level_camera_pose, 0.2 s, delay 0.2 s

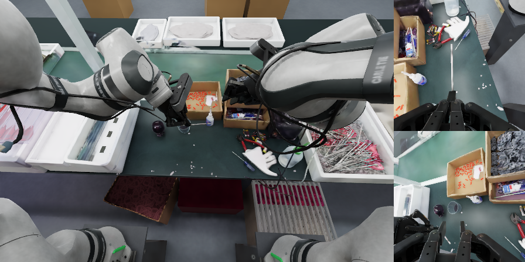R 96 429 382, -49 80 35, 84 54 -4, 29. L -48 529 358, 45 89 -9, -25 3 -97, 2. Camera 702, -2 85 52, 100 2 0
R524607346451580535584554496029 L488632339545589491475503403002

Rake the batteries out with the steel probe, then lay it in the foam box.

R521601336435568533572570498030 L493623337566575494490501400000
